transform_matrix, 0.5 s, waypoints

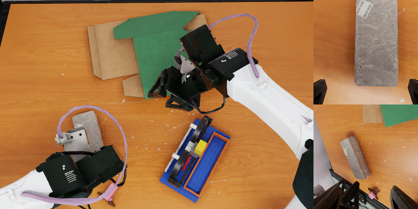R 308 -2 156, 0 67 -74, -17 -73 -66, 56. L 168 190 76, 46 16 -87, 32 -95 -1, 92. Camera -7 -6 850, 40 2 -92, 0 -100 -2
right matrix: 0.986 -0.167 0.001 0.308 -0.125 -0.732 0.669 -0.002 -0.110 -0.660 -0.743 0.156; gripper: 0.056
left matrix: 0.830 0.321 0.457 0.168 0.275 -0.947 0.165 0.190 0.486 -0.011 -0.874 0.076; gripper: 0.092

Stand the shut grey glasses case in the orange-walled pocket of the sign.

right matrix: 0.986 -0.167 0.000 0.308 -0.124 -0.733 0.669 -0.002 -0.111 -0.659 -0.743 0.156; gripper: 0.057
left matrix: 0.832 0.305 0.464 0.187 0.262 -0.952 0.157 0.182 0.490 -0.009 -0.872 0.051; gripper: 0.093
